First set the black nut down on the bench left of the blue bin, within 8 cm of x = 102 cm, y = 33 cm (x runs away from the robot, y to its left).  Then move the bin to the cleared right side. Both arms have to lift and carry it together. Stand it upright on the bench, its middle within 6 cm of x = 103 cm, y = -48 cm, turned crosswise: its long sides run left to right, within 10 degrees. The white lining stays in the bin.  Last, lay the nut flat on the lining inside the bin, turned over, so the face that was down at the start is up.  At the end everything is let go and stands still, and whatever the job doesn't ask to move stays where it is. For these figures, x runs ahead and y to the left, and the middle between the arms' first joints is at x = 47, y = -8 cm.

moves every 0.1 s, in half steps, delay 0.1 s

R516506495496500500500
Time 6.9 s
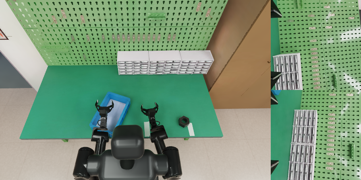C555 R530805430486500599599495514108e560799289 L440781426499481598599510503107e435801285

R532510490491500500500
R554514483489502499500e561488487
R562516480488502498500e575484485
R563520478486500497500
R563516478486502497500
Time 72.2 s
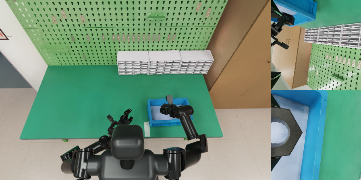C555 R570833422488586550598502519086e598772319 L499787396565501576491401509108e395787302

R497536505
R501536507
R499540502496500498490
R498532504
R498518504
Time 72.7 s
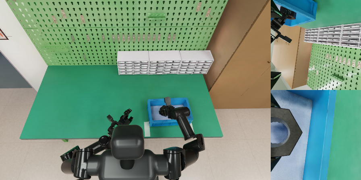C555 R570841423490586550598501518086e595774321 L499787396565501576491401509108e395787302

R499516502
R499516502
R497518501
R499516502
R499516502
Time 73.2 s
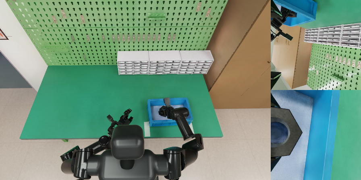C555 R570844424490586549598501518086e593774322 L499787396565501576491401509108e395787302

R499516502
R499512502
R500506500499500497521
R500502500499500497521
R498502499500500500517
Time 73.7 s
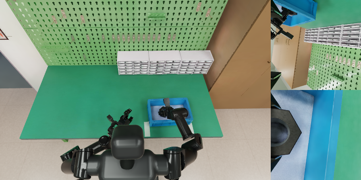C555 R570846424491586549598500518102e592775322 L499787396565501576491401509108e395787302

R501502498500500500505
R501504498
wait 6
R500482496
R502464492
R506442492
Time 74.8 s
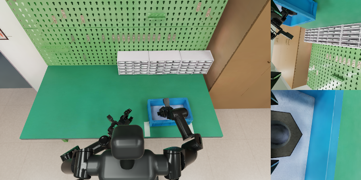C555 R569844423490587549598500519107e593774322 L499787396565501576491401509108e395787302

R509432491
R507428490
R508428488
R509428487
R508428488
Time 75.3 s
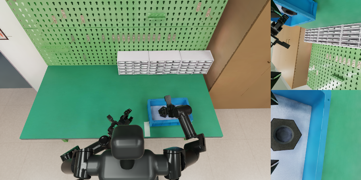C555 R569827419490587549598500519107e597771321 L499787396565501576491401509108e395787302

R509434491e524474501
R506440492e529466501
R512464495
R504488500
R503498499
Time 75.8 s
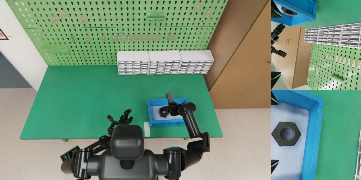C555 R570816418490586549598501518107e601768320 L499787396565501576491401509108e395787302

R503498499
R503498499
R503498499
hold
hold
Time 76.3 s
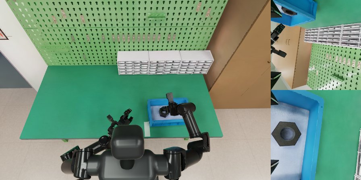C555 R570816417491586549598500518107e601768320 L499787396565501576491401509108e395787302

hold
hold
hold
hold
hold
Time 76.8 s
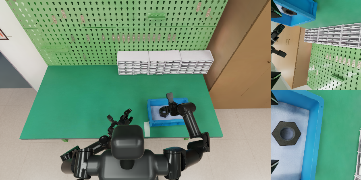C555 R571816417491586549598500518107e601768320 L499787396565501576491401509108e395787302

hold
hold
hold
